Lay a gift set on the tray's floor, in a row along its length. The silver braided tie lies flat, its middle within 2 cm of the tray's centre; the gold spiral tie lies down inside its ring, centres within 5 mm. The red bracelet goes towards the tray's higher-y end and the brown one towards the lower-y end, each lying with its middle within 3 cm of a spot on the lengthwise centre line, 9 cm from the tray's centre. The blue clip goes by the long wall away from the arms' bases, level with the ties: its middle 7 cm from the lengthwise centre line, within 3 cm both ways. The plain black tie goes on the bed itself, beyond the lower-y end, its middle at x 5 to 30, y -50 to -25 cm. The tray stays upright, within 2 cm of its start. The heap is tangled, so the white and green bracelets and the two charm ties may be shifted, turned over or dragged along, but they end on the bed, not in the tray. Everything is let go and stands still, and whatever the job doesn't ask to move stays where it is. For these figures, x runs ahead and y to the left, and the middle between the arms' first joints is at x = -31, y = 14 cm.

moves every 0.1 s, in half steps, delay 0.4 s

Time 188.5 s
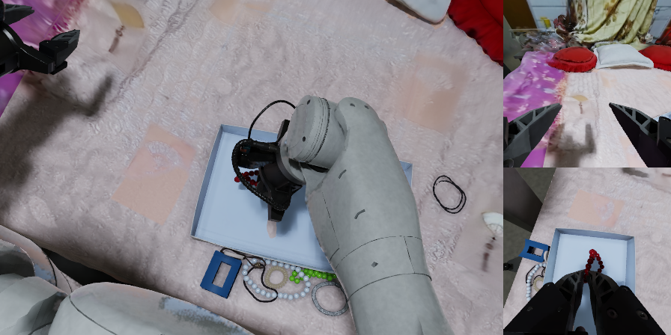C572 R501713311466594506516499599008e534625233 L425678364539556573588500453078e367632244

R500550471
R499536478
R500530480
R498516490500500500510
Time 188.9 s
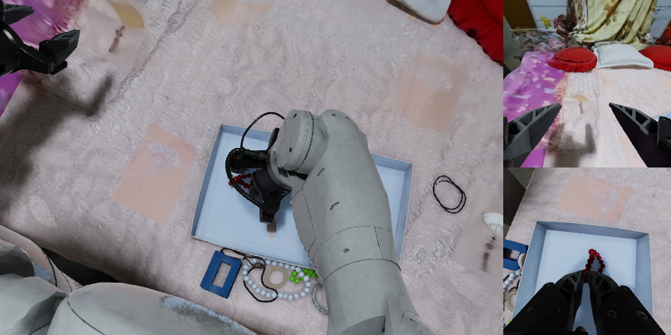C572 R499727311466594506516499599008e528630238 L425678364539556573588500453078e367632244

R498508495498500501510
R497502499500500500507
hold
hold
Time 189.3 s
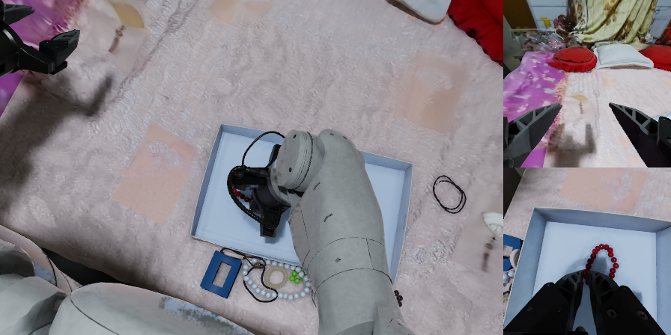C572 R499733308466594506516499599008e526631237 L425678364539556573588500453078e367632244

hold
hold
hold
hold
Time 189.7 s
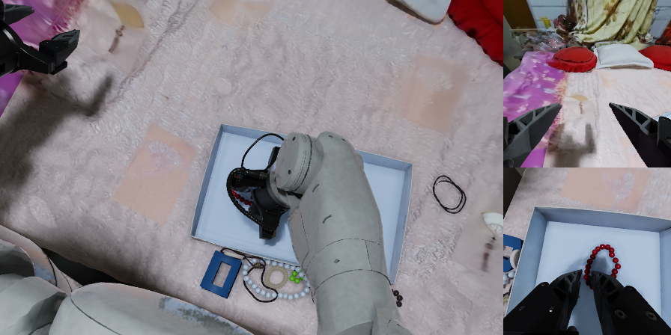C572 R499734307466594506517500599017e526631236 L425678364539556573588500453078e367632244

hold
R511480495
R523458492
R556440472
R579432455
R598452431503510497500
R601472418507522497500
R602490401506526495500
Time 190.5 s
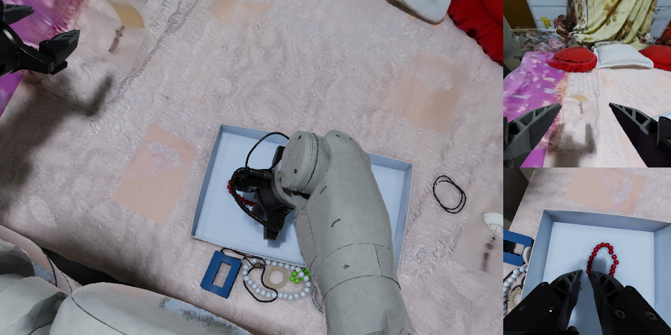C572 R501730306466594506516500599017e527630234 L425678364539556573588500453078e367632244

R601498399506524495500
R598500396506524495500
R599500395506526495500
R595504399505524496500e509440456
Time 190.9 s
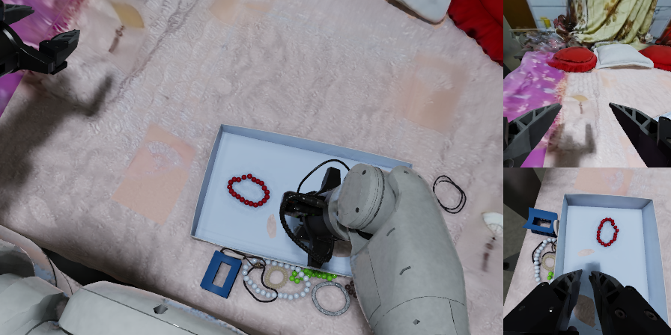C572 R520720293468594514527495596017e538616219 L425678364539556573588500453078e367632244

R592506403505524496500e501454464
R574514422503518497500
R563524436499510498500
R541524466
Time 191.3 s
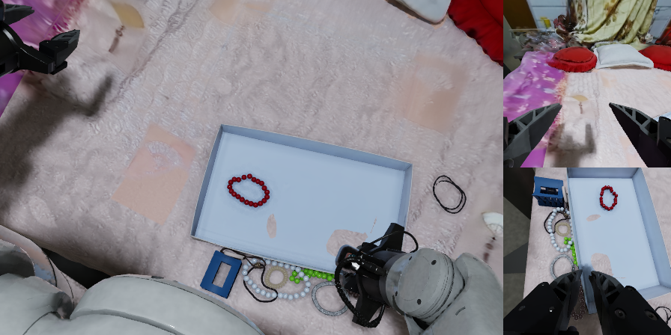C572 R540719276474593527543486589017e543602207 L425678364539556573588500453078e367632244

R527522483
R512510497
R504502500
hold
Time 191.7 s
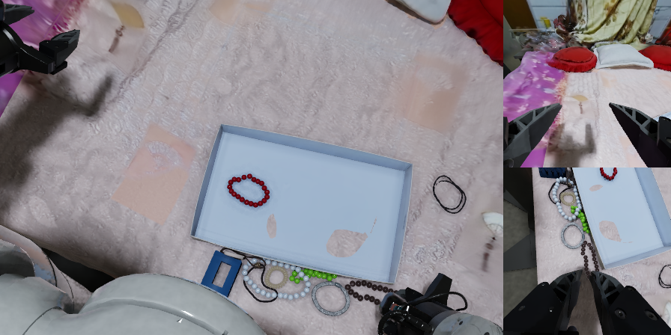C572 R553722262478592531552484584017e542598202 L425678364539556573588500453078e367632244

hold
R495516509
R490532516
R483538521500498500500
